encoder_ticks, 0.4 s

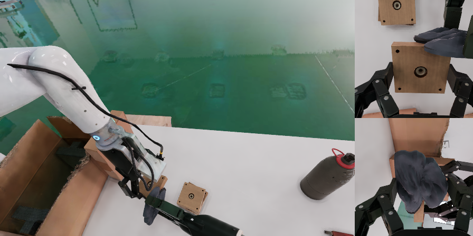R joints 48 -65 -62 73 -42 -32 -116, 333 196 167, 23 95 -22, 4 22 98, 74. L joints -119 51 105 -64 69 77 -8, 389 228 156, -6 -21 -98, -98 22 1, 79. Camera 215 31 712, 61 24 -75, 24 -96 -12
2598,1312,1343,2877,1575,1681,730,74,696,2629,3242,1317,2834,2927,1962,79

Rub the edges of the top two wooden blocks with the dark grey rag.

2660,1278,1358,2750,1596,1585,723,33,695,2629,3242,1321,2831,2926,1965,38
